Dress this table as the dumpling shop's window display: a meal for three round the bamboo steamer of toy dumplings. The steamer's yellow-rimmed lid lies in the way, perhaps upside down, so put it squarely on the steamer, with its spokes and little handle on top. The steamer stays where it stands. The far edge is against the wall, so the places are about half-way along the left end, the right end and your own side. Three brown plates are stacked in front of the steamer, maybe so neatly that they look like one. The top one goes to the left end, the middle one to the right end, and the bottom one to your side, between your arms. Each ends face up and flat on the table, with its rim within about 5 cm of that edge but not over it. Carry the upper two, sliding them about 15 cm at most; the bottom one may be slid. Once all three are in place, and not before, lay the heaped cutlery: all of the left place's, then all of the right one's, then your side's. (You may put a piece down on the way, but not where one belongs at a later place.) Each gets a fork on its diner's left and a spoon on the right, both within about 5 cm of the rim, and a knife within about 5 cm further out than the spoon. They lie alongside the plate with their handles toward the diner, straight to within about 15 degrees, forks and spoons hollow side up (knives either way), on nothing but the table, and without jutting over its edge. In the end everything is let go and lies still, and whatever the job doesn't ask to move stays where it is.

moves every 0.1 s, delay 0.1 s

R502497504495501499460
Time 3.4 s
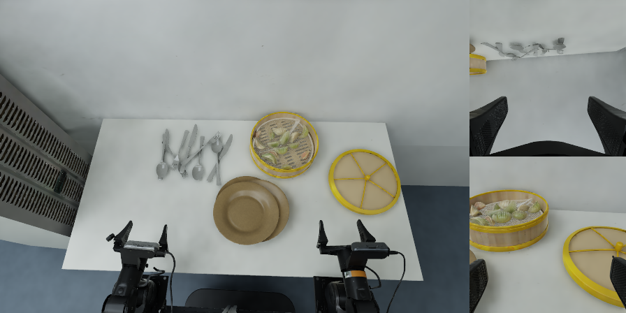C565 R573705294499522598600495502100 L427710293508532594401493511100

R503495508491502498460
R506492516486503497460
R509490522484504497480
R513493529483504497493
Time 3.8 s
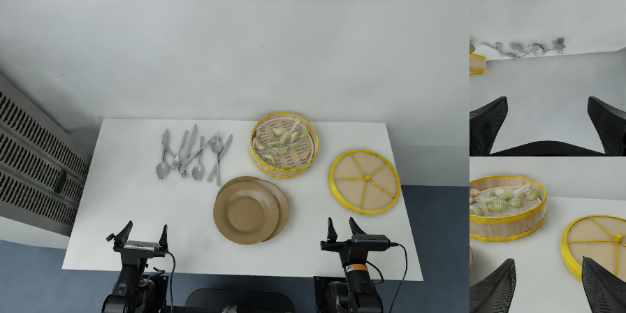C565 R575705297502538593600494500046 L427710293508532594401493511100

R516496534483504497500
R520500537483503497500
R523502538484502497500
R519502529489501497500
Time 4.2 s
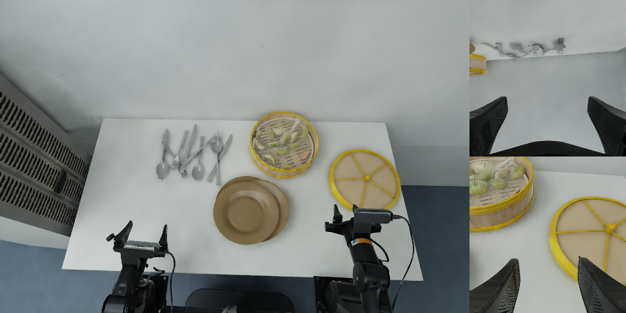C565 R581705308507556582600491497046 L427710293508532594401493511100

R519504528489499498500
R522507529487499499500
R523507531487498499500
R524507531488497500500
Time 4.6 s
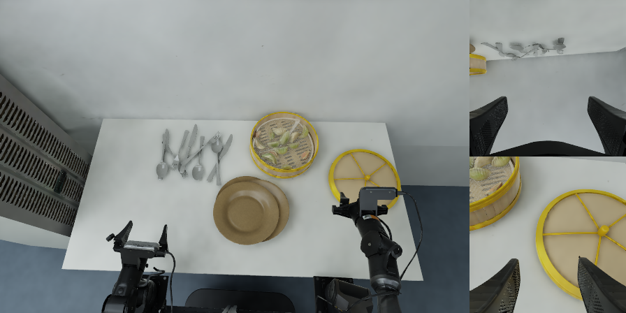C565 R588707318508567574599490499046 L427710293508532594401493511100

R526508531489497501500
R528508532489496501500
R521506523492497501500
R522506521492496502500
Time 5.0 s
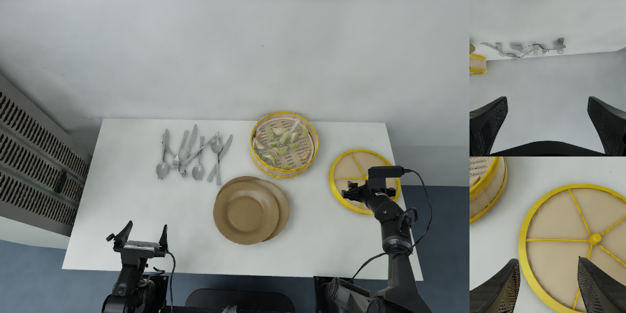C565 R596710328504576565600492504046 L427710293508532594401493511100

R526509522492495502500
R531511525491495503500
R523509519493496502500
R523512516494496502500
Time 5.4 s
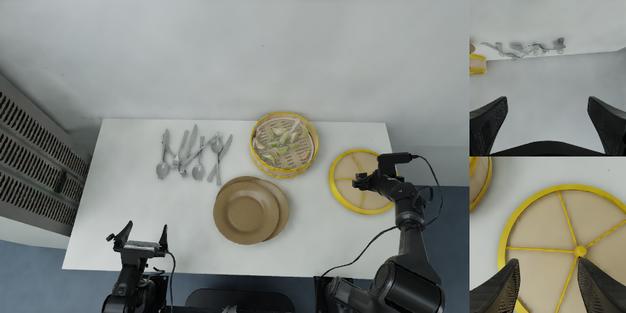C565 R605713335499581558600495508046 L427710293508532594401493511100

R525515515494495502500
R527517515494495502500
R523515513495496503500
R514516509497497502500
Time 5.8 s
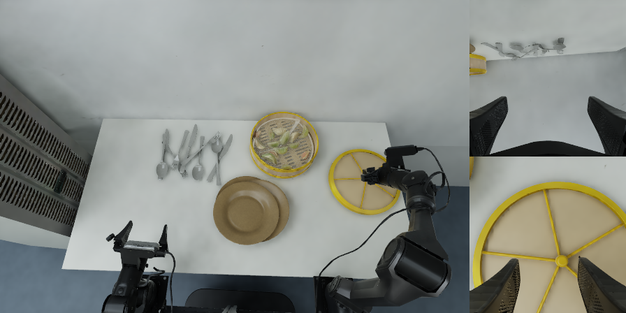C565 R613718340495585553599498513046 L427710293508532594401493511100

R508516505498498501500
R504515504
R505512504
R505510504
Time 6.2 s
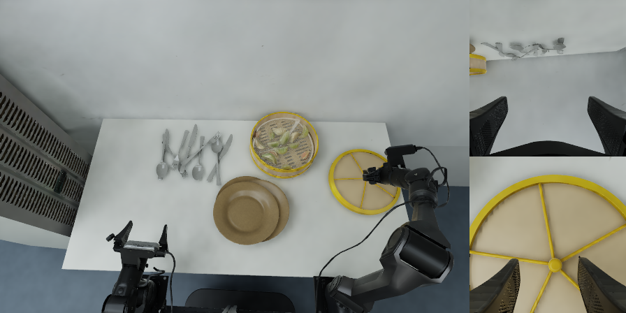C565 R614723341492586550599500515046 L427710293508532594401493511100

R505509503
R505509502
R504510502500500501500
R504510501
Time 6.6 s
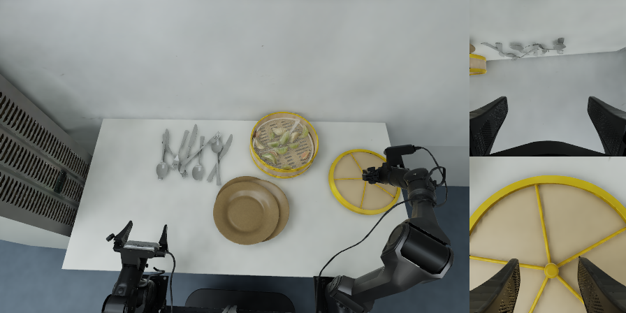C565 R615726342492586551599500515046 L427710293508532594401493511100

R503508500
R503504500
R503502500
R503502499
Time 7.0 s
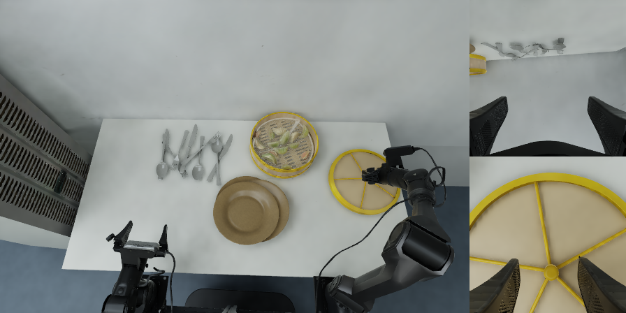C565 R615727343491586551599501515046 L427710293508532594401493511100

R503503499
R503502499
R502502499
R501502499
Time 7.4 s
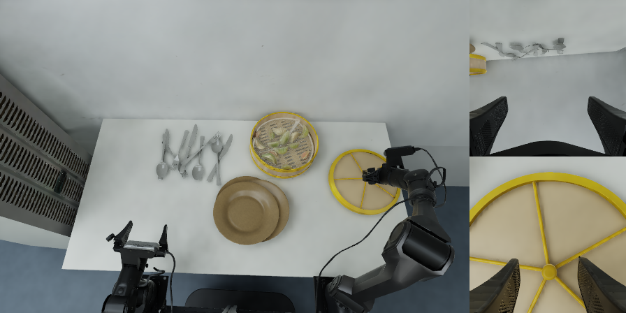C565 R616727343492586551599501515046 L427710293508532594401493511100

hold
hold
hold
hold
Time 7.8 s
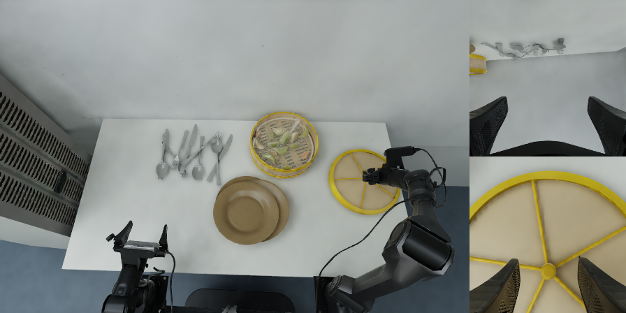C565 R616728342492586551599501515046 L427710293508532594401493511100

hold
R500507501
R501514502
R501519503
R500518503
R500514502
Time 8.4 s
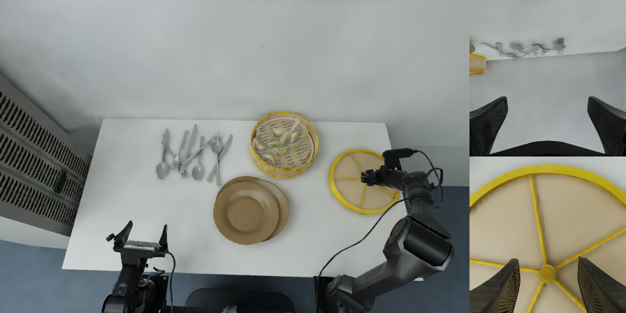C565 R616733343492586551599501514046 L427710293508532594401493511100

R499508502
R499506502
R499506502
R498508502
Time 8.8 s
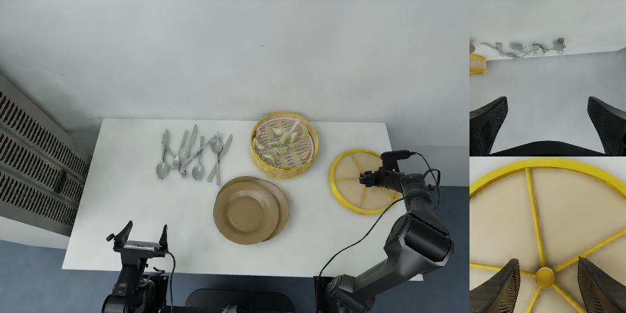C565 R617736343492586551599501514046 L427710293508532594401493511100

R498509502
R498509502
R498506501
R497502501
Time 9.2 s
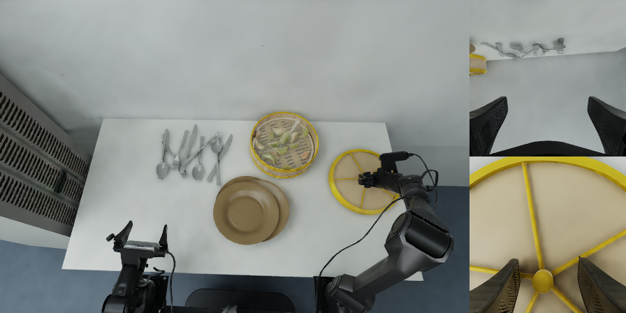C565 R617739343492586551599501514046 L427710293508532594401493511100

R497500501
R497500501
R497500501
R497499501
R498499501
hold
R499500500500500500460
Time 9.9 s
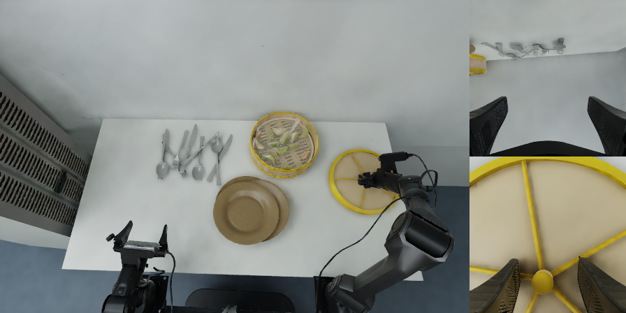C565 R617739343492586551599501514046 L427710293508532594401493511100

R499500500500500500460
R499500500500500500470
R500499500500500499486
R500499500500500499486
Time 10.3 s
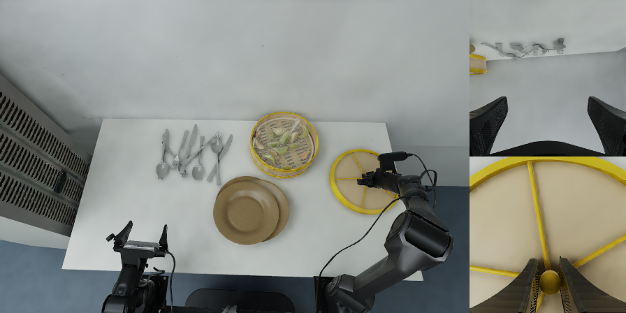C565 R616739343492586551599501514015 L427710293508532594401493511100

R501499500500500500486
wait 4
R500486500 L503499502500504504460
R500473500 L507499504500507508460
R497461506500501499490 L512497507501511513460
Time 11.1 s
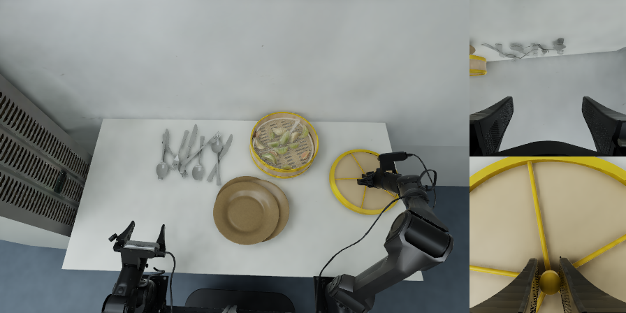C565 R616738343492586550599501514015 L428711293509533594402489513066

R494452512 L516495509503514515464
R487452518502503500490 L519494509504516516477
R481456521501504500490 L520494509504516515492
R482465518501504501490 L516495507503513512500
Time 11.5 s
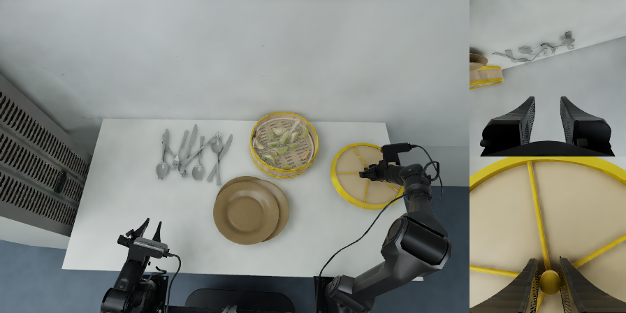C565 R612726347493587549599502512015 L433710296519534592408473529031

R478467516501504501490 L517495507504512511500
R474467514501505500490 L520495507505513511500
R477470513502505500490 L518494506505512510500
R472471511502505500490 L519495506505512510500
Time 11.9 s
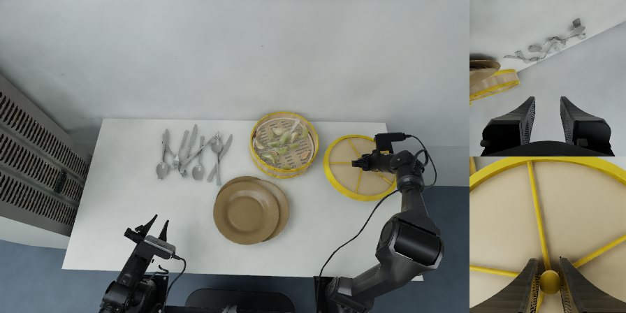C565 R604718351494588547600502508015 L438709298527533590417460539031

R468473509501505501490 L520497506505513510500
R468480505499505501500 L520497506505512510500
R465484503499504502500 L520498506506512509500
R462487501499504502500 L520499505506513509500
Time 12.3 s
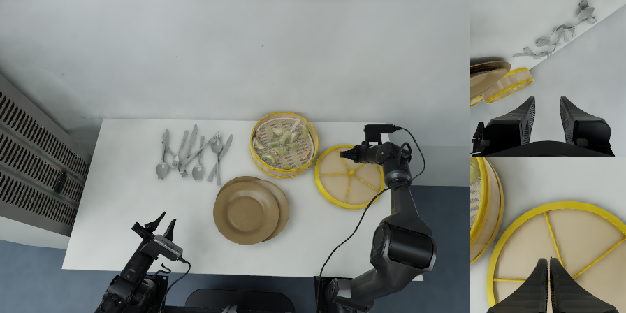C565 R593712354496588547600503503000 L444709300535533588428449548031

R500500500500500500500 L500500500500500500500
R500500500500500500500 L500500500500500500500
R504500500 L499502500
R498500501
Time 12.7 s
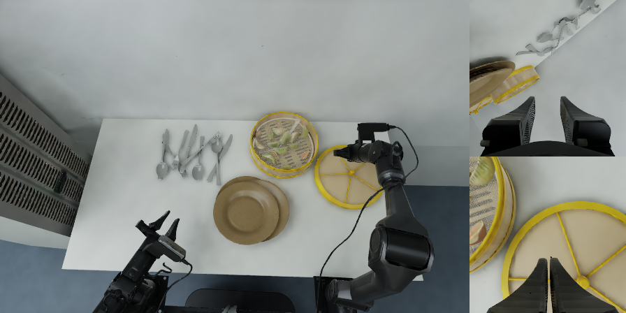C565 R590711354496588547600503502000 L446709300537533587432446549031

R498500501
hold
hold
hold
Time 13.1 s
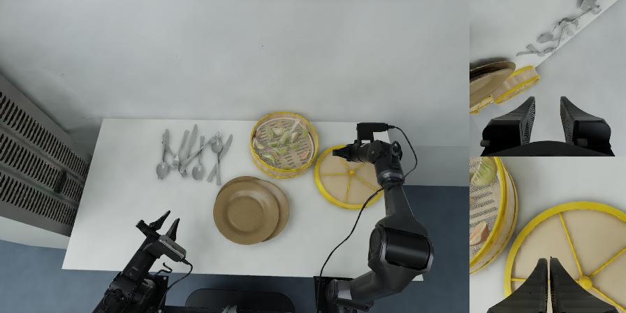C565 R590711354496588547600503502000 L446709300537533587432446549031

hold
hold
hold
hold
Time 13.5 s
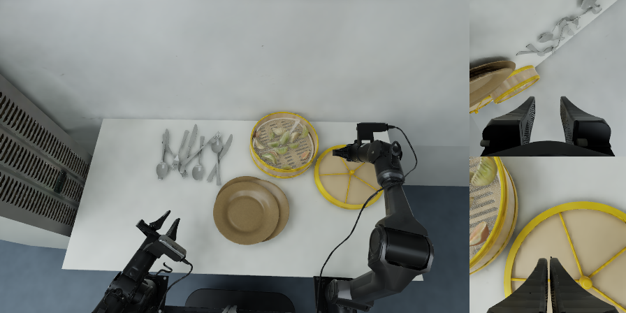C565 R590711354496588547600503502000 L446709300537533587432446549031

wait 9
R505503498500497500540
R510506495501494499540
R516511492502491499533
R520515490502490499513
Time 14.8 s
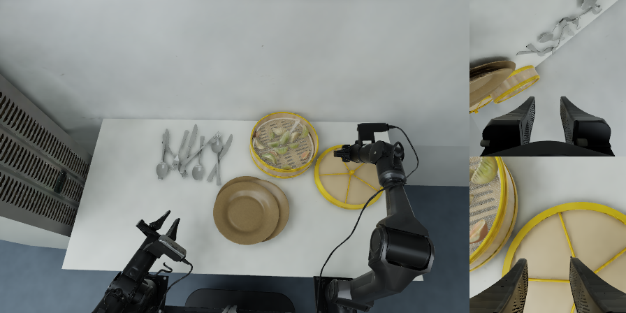C565 R592713353494588547600503508042 L446709300537533587432446549031

R522516489502489499500
R522516489502488499500
R521516488502488498500
R519514489502489499500
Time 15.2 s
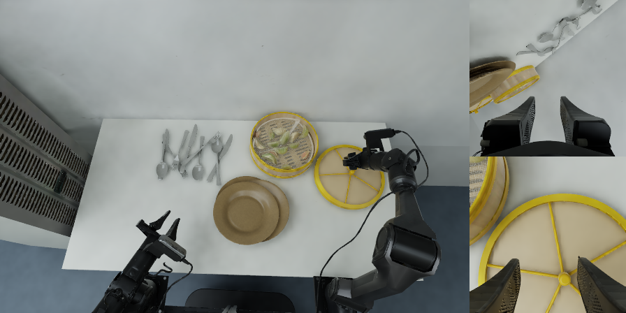C565 R599717350488587549598502520045 L446709300537533587432446549031

R513510492502493499500
R507512495501496500500
R502514497
R502514498
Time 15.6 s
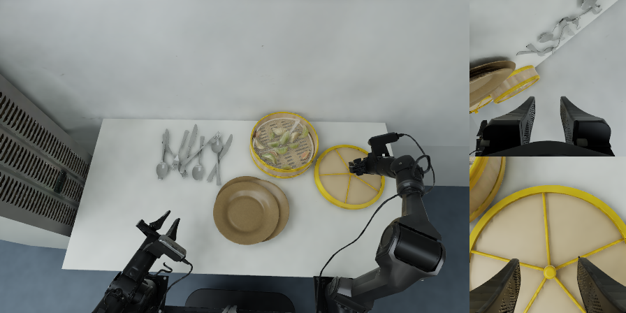C565 R602721348486586549596501527045 L446709300537533587432446549031

R502513498
R502512498
R502511498500499500500
R502511498
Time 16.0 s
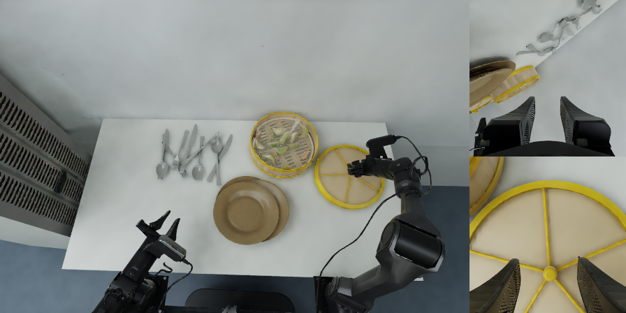C565 R602724349485586549596501527045 L446709300537533587432446549031

R502510498
R502507498
R502505498
R502503498
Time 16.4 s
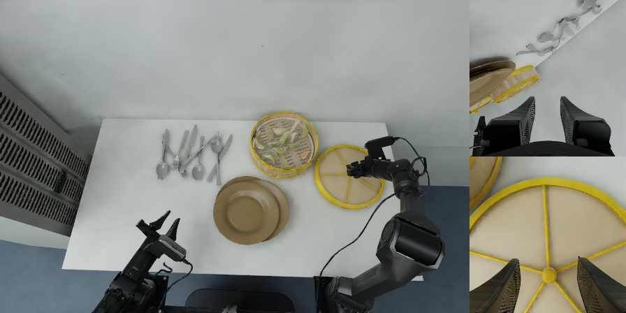C565 R602726349485586550596500528045 L446709300537533587432446549031

R502503497
R501503497
R501503497
R501502498
hold
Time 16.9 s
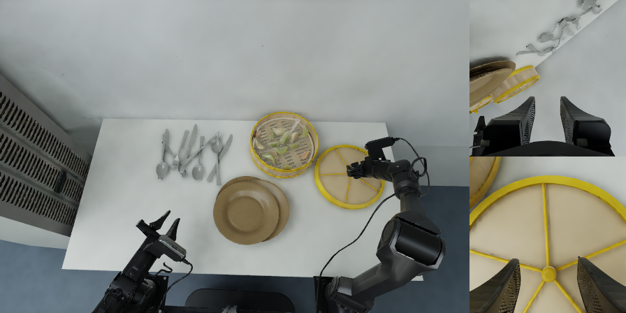C565 R602726348485586549596501528045 L446709300537533587432446549031

hold
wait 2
R500508500
R500516501
R500520501
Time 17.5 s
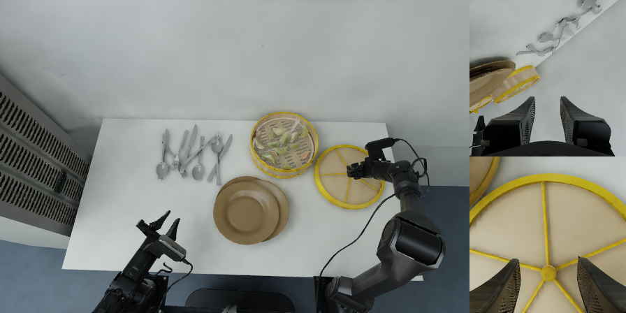C565 R602729348485586549596501528045 L446709300537533587432446549031

R501518502
R500514502
R500508502
R500507502
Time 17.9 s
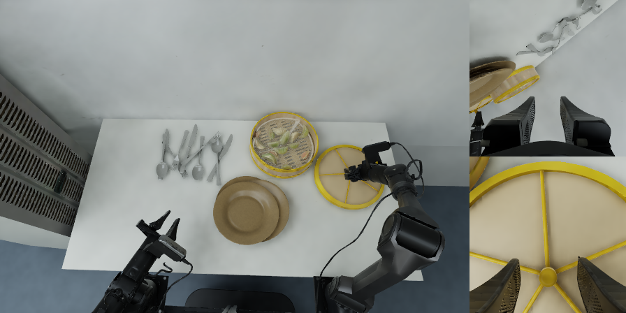C565 R602734348485586549596501527045 L446709300537533587432446549031

R500507502
R499508501
R499509501
R499508501
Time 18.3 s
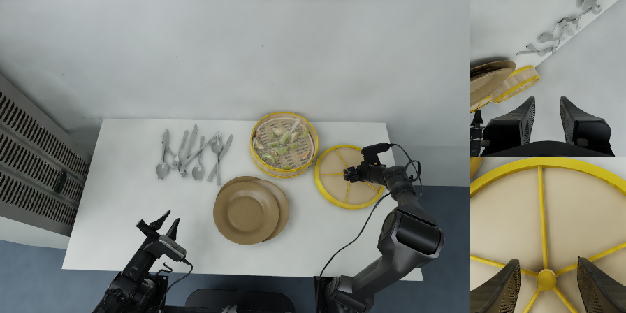C565 R603737349485586549596501527045 L446709300537533587432446549031

R499506501
R498503501
R498501501
hold
